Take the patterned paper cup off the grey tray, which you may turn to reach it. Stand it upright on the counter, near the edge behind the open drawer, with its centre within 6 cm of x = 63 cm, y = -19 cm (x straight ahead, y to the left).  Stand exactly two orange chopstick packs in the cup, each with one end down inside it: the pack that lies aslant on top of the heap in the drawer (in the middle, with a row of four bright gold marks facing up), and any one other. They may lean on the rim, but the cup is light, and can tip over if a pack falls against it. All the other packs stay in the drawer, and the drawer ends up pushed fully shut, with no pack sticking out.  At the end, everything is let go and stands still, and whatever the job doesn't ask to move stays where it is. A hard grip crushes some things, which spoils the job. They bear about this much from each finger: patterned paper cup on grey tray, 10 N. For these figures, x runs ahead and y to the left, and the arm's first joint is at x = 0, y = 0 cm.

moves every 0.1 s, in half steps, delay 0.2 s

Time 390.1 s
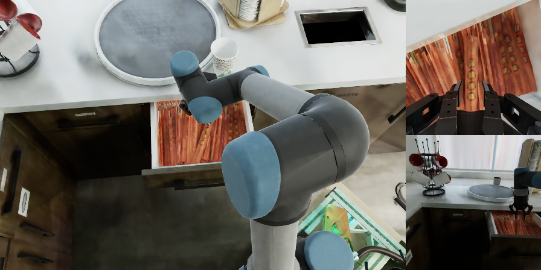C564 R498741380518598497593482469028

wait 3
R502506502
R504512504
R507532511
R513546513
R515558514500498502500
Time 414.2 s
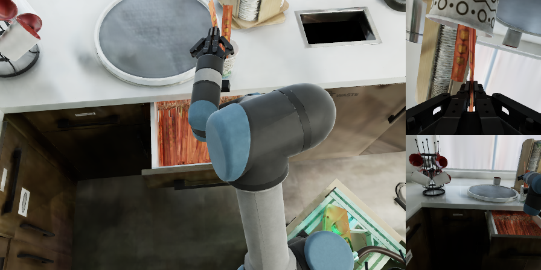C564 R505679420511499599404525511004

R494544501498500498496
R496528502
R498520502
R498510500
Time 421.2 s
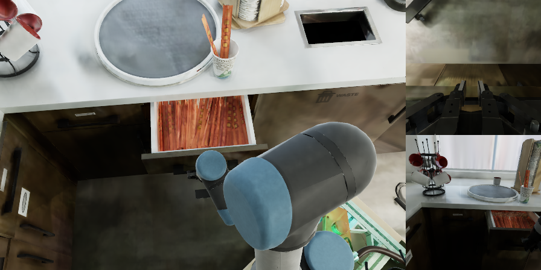C564 R500761340497597524400500490019

R489500609
R487500609
R487500605
R490500601
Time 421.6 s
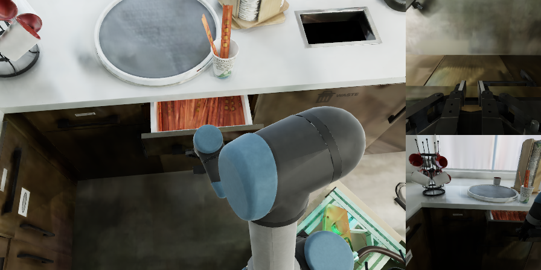C564 R498761358497597525400500490019

R491498590
R491498584
R493500568
R494502562
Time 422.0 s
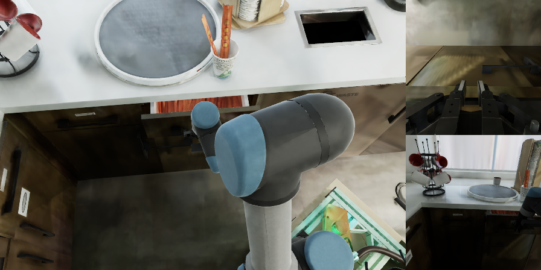C564 R497761376497597525400500490019

R495502548
R496500540
R497500528
R498500522
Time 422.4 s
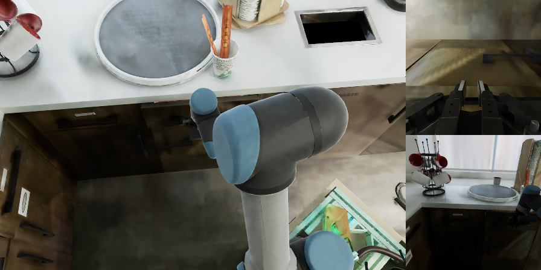C564 R496761386497597525400500490019

R499500512
R499500508
hold
hold
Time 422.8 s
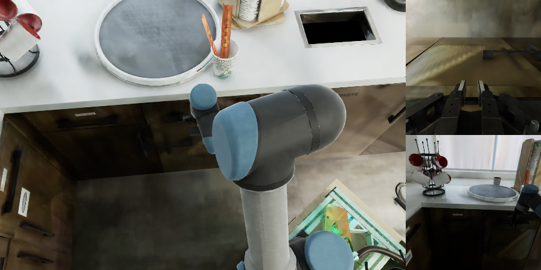C564 R495761389497597525400500490019

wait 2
R500500504
R500500504
R500500504
R500500504
R500500504
R500500504
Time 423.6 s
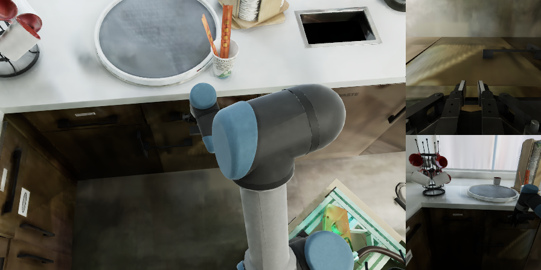C564 R495761389497597525400500490019

R500500504
R500500504
R500500504
R500500504
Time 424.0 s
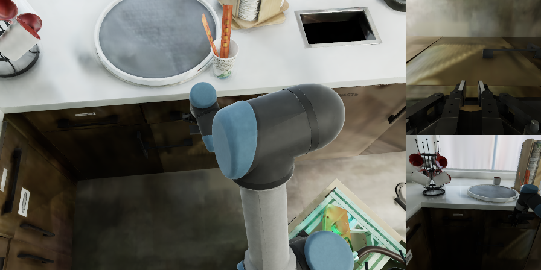C564 R495761390497597525400500490019

R499500506
R499500508
R500500500
R500500500
R500498504
R499498506
